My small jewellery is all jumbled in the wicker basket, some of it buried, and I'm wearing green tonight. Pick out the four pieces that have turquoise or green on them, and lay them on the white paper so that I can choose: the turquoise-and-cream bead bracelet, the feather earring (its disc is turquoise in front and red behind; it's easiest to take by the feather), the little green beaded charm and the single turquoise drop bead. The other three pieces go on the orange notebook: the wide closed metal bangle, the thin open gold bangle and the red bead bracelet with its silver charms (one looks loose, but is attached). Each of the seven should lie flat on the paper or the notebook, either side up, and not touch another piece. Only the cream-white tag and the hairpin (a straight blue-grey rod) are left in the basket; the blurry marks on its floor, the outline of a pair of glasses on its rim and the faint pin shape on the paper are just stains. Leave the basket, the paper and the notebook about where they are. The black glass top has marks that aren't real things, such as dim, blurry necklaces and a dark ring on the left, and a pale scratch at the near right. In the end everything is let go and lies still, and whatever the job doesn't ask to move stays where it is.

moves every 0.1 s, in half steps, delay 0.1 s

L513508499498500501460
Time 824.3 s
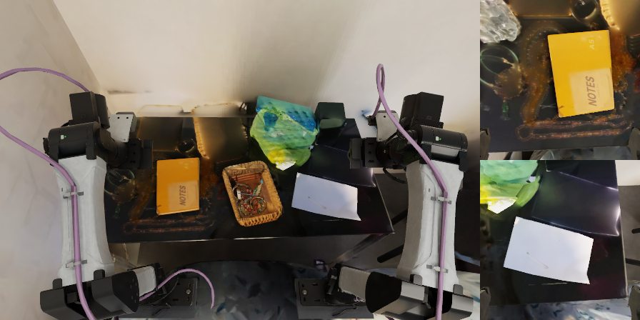C559 R581650348502588548600498500090 L433653347502590544600498501090

L525516498498500501460
L547532498494500500460
L559538497496498500466
L556532501498494501476
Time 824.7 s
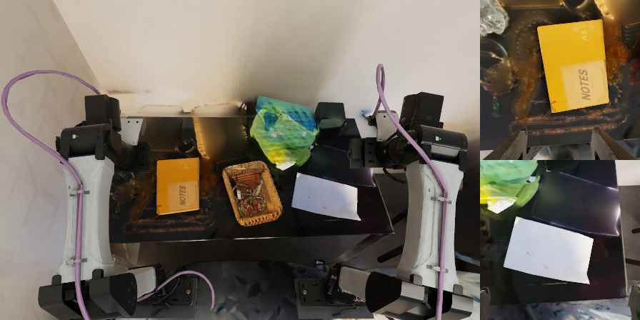C559 R581650348502588548600498500090 L439658346504592539600497497033

L555532503501490502493
L556532505501490502500
L561538506501490502500
L562538505498488501500
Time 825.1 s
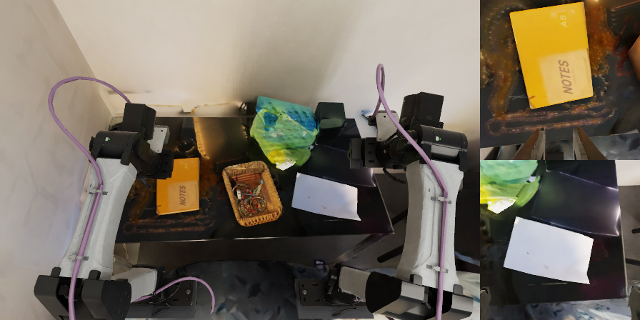C559 R581650348502588548600498500090 L450665344504594534600498495018

L563540507498488501500
L565542510498488501500
L541532511498488501500
L541532511498488501500
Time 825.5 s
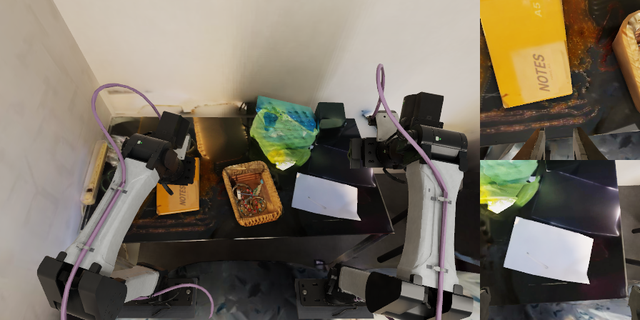C559 R581650348502588548600498500090 L462672343503595530600498495018

L547536509498488501500
L562548505496490502500
L545536505496492502500
L544534508498490501500
